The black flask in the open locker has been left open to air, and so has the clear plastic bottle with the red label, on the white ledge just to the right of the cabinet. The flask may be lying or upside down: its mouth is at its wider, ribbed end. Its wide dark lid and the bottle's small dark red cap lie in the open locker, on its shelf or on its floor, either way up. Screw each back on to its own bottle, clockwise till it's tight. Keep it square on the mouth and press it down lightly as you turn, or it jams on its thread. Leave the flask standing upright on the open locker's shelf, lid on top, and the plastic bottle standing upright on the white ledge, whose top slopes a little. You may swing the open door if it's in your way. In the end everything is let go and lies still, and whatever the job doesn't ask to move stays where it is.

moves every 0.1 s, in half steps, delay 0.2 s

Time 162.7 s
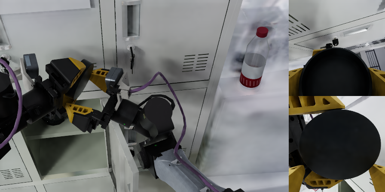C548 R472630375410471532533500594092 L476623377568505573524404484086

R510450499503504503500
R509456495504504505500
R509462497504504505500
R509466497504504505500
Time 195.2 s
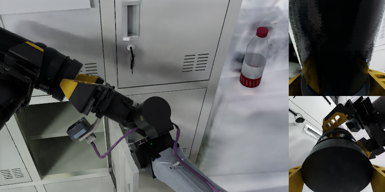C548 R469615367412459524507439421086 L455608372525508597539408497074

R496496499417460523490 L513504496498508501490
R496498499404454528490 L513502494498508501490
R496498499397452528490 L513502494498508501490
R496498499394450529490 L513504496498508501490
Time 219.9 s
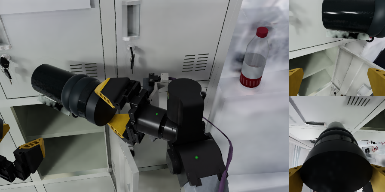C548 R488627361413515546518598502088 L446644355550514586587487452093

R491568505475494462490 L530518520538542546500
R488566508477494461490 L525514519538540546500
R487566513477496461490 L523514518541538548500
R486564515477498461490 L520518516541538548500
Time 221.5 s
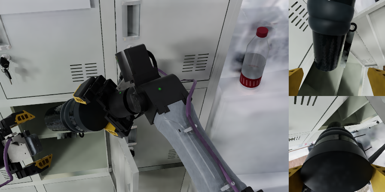C548 R479647371432567531563575477088 L450663366567529568542561433093

R503526489487496487490 L507500496504510499500
R504524488491496490490 L509498495504510499500
R504520486491496492490 L509498495504510499500
R504520486491496492490 L508494497504508499500
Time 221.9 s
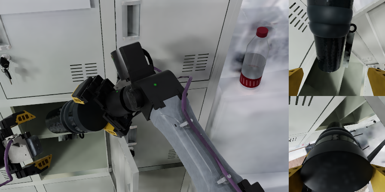C548 R479648372434569530565572476088 L450664366567529568540563433093

R504520486491496492490 L504496499504506499500
R503518489491496492490 L502496499
R502514493494496496490
R501508496
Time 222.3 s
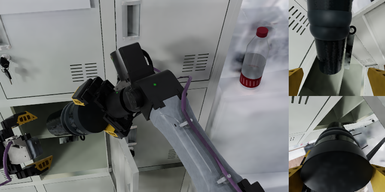C548 R479649371435571528566570475088 L451663365570528566538564433093

hold
hold
hold
L521502518
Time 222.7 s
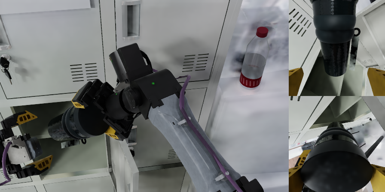C548 R479650370436573526568569475088 L451663365571527565537564433093

L543504534499498503500
L545504542
L532502544501490502500
L518492549504484501500
L519482546508486499500
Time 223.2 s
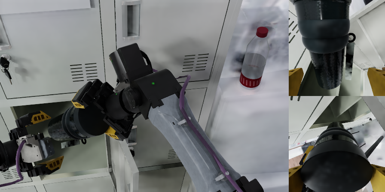C548 R479650370436573526568569475087 L458667367574531561532563429093

L523484543508488497500
L516482541505488496500
L513476538507488496500
L513476532505490496500
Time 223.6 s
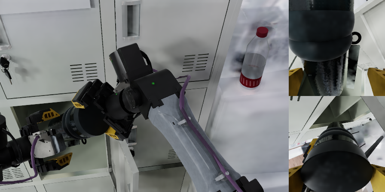C548 R479650370437573526568568475087 L462670372572532562533564430093

L512476530505490496500
L513474527505492496500
L513474527505492496500
L515474527503494497500
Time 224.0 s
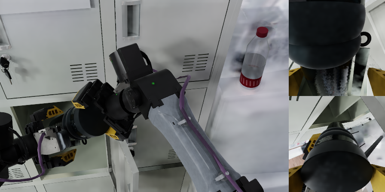C548 R480651370437573526569568474087 L463671375571531564534564431093

L511474522503494495500
L506472517503494495500
L503470516504494494500
L502470514505494496500
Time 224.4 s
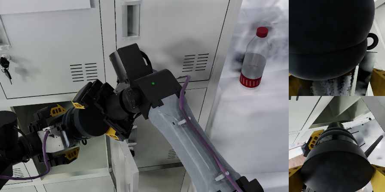C548 R479651370437573525568568474087 L465671377570531564534564431093

L502470514505494496500
L502470514503494497500
L502470514503494497500
L501478510503494497500
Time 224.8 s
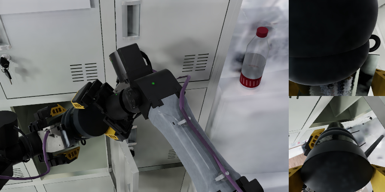C548 R479650370436573525568569475087 L465671377570530564534564432093

L497494505
hold
hold
hold
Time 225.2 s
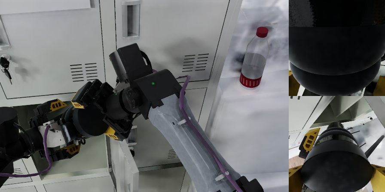C548 R479650370436572525568569475087 L466667379570528566537565433093

hold
hold
L500502500500502500460
L500502500500502500460
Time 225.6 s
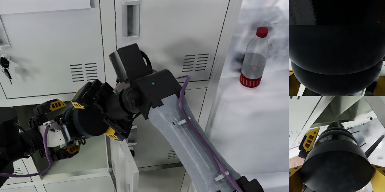C548 R479650370436572525568569475087 L465667379569528566537565434093

L500502500500500500460
R502504499 L500502500501500502460
R502504499 L500502500501500502460
R502504499 L500502500501500502460
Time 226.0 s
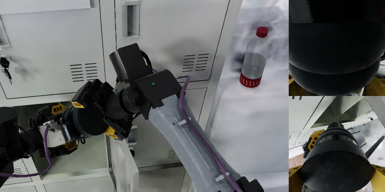C548 R479650370435572526568569475087 L465667379569528566537565433074

R502504499
R502504499
R502504499
R503504501
R503502501
R502502499
hold
R502502499499502498514
R502502499499502498506
R502502499499502498505
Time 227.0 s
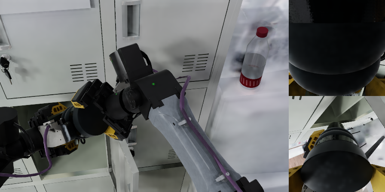C548 R479650370435572526568570475088 L465667379569528566537565433074

R503504501
R502504499 L501496497
R502504499 L501496497
R517488494 L501496497
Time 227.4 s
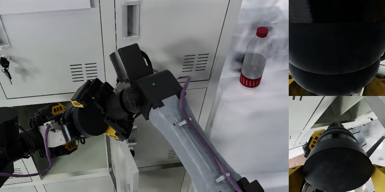C548 R479650370435572526567570475092 L465668379569529567537565433074

R530474488497500497500 L501496497
R542458482 L501496497
R551446475 L500494500
R542442455506494504500 L498506501503490491490
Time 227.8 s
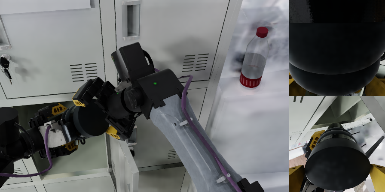C548 R481648370437572527568569474092 L465668379568530567537565433074

R533444434511490507500 L494514502503478482490
R520460432509490508500 L492514503502476480490
R520452432514490510500 L485506507504468473490
R520450434516492511500 L481488513511462469490
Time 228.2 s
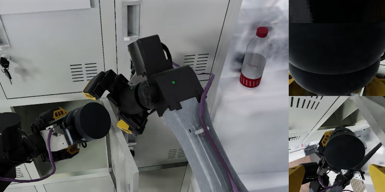C548 R488639367436569534566572478092 L466673378567531568540563433074

R514462447513492508500 L483480512513466470490
R508474461506492506500 L478482509512462467490
R499490479499492503500 L474480511513456464490
R495500491494492500500 L470490506512450460490
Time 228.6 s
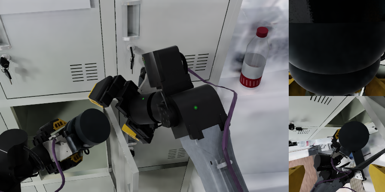C548 R491631358432561541562577487092 L465680377559529575552558437074

R495502491494492500500 L466496505510448459490
R495500491496492499500 L461498509511444456490
R495500491496492501500 L457498510510442454490
R496500493496494501500 L456496508510440454490
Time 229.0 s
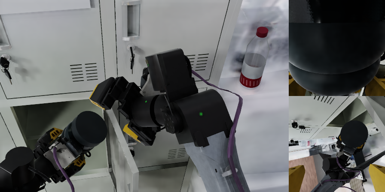C548 R492630357432560542562578489092 L464685375548523585568551448074

R497504497 L454492509512440454490
L455490511516438453490
L453496509516438453490
L455498511516438453490
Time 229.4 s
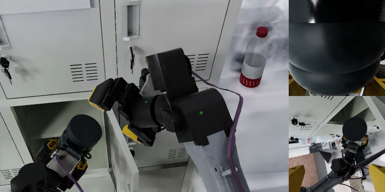C548 R491630356430560539562578490092 L461692374530521593583542464074

L455496511517436450490
L459498518519436449490
L469496527521438449490
L480494540525440448490
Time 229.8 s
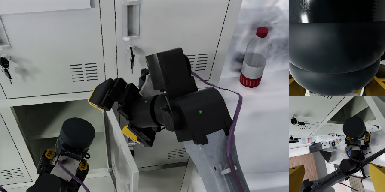C548 R491630356430561538562578489092 L458699374508519598593534486074

L486494540524444452490
L487494532520454460490
L487498523518462467490
L485502520514468472490
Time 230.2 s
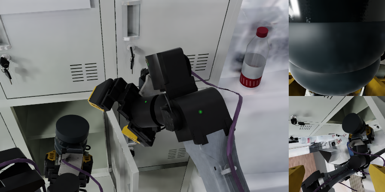C548 R491630356430561538562578489092 L458702380487513598598519510074

L489508518511472477490
L491506518511476482490
L490508516508480485490
L490510514506480487490
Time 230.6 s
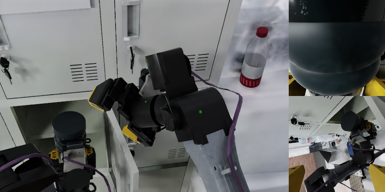C548 R491630356430561538562578489092 L459703384477509597597508522074

L489510512506482487490
L490514514505482490490
L488514508504484492490
L487510504503486495490
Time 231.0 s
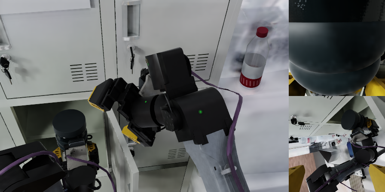C548 R491630356430561538562578489092 L460703386472508596596502527074

L485506501503488495490
L484508501501490496490
L485508501501490497490
L485508501501490497490
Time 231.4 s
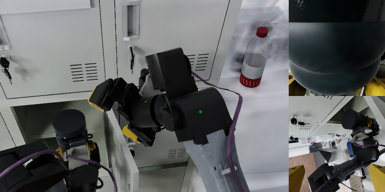C548 R491630356430561538562578489092 L460704387470507595595501530074

L490508501499492498490
L492504501
L496502499
hold
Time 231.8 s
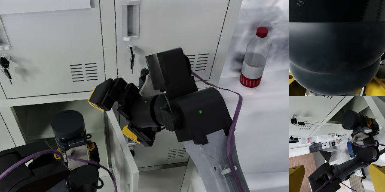C548 R491630356430561538562578489092 L459705387468507594595499532074

hold
hold
hold
hold
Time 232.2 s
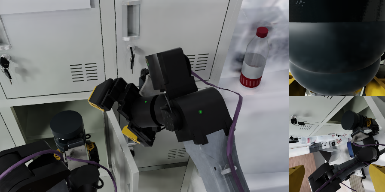C548 R491630356430561538562578489092 L459705386467508594594499533074

hold
hold
hold
L497490518503500501490
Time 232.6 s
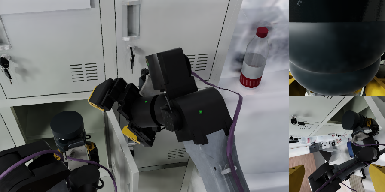C548 R491630356430561538562578489092 L459705387467508594594499534074

L492482532
L490476546504502501490
L494476551503506503490
L501478552504510505490
L507478553504512505490
L509482546504512505490
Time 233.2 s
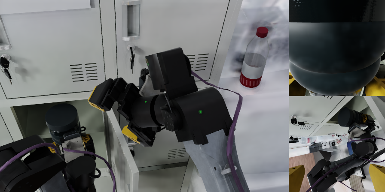C548 R491630356430561538562578489092 L455703393462507592592498538074

L511488539503512503490
L513494532501514504490
L513498532502512506490
L513502532500512506490
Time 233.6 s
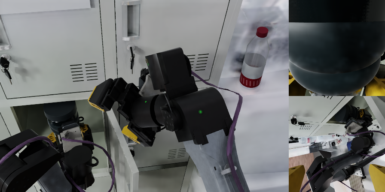C548 R491630356430561538562578489092 L453700399462505592592497538074

L511502532502512506490
L510498530501512504490
L510498530503512503490
L511498532503510503490
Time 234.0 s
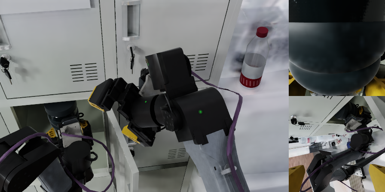C548 R491630356430561538562578489092 L452700403463504593593498538074

L511500534502512506490
L511500532502512506490
L511500532504512505490
L511500532504510505490
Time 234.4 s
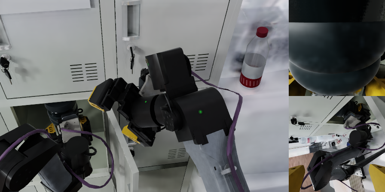C548 R491630356430561538562578489092 L451700407463503593593498537074

L511498532503512503490
L511494532505512503490
L511494532505512503490
L511498532504512505490
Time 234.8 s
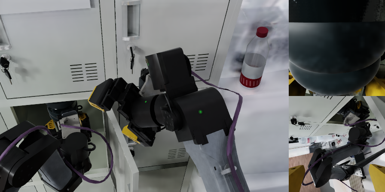C548 R491630356430561538562578489092 L450700411463503593593499537074

L511500532504512505490
L511498532504512505490
L511496532503512503490
L512496530503512503490
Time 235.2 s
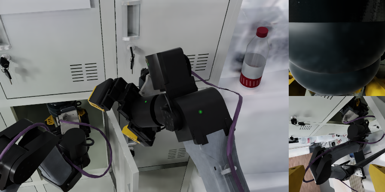C548 R491630356430560538562578489092 L449700415463502593593498537074

L512500530501512504490
L512504530502510506490
L512506530500510506490
L511504528500510506490
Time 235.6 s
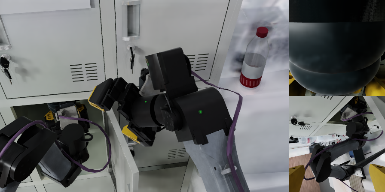C548 R491630356430560538562578489092 L448699418463500593593497537074

L511502528500512506490
L512502530499512504490
L512504530499512504490
L512504530499512504490
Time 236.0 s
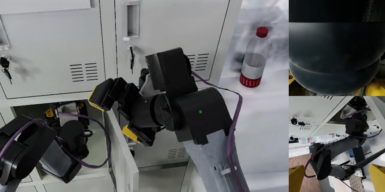C548 R491630356430560538562578489092 L448699422463500593593497537074

L511506528499510504490
L512506530501510504490
L512504530501510504490
L513510525501512504490
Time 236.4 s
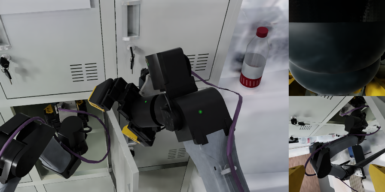C548 R491630356430561538562578489092 L447699425463500593593498537074

L513514519501512504490
L515518514501510504490
L515520514501510504490
L517508513503510503490
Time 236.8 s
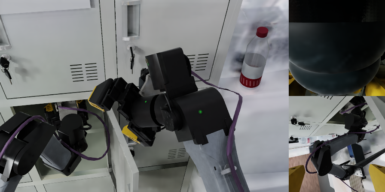C548 R491630356430561538562578489092 L446701427463501593593498537074

L516498511505510503490
L516494510507510502490
L516496510505510503490
L516494510505510503521
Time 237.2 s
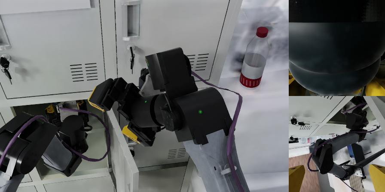C548 R491630356430561538562578489092 L446703428463502593593499537074

L515494508505510503521
L513494506505510503518
L507504502503506501500
L503506501
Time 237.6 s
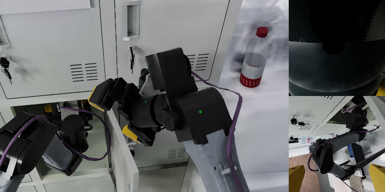C548 R491630356430561538562578489092 L448702429466500594594498534093

L500506500
L505508477
L512508454496500501500
L515508442
